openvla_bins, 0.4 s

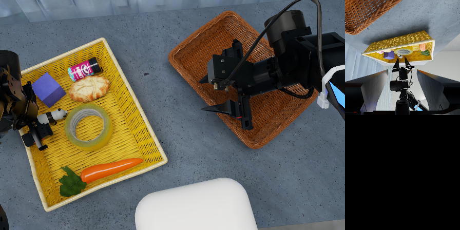R 67 -40 674, -79 23 56, 5 95 -32, 56. L -309 13 798, -5 23 97, 47 86 -18, 55. Camera 821, 0 -33 -95

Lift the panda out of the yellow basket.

128 128 128 128 128 128 167 128 131 140 131 124 128 169
